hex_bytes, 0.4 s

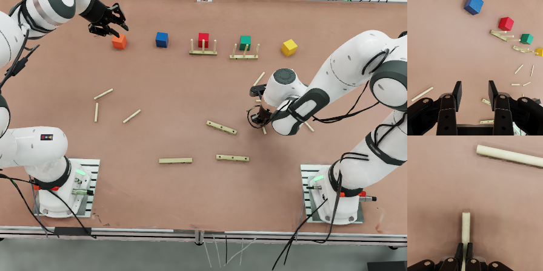R 271 1153 566, 0 100 0, 97 0 23, 8. L -281 838 777, 47 87 16, 82 -50 27, 40. Camera 1169, 1 91 40, 100 -2 0

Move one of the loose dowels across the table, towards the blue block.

82A7695218007FA7FFFFF800800800800800800898
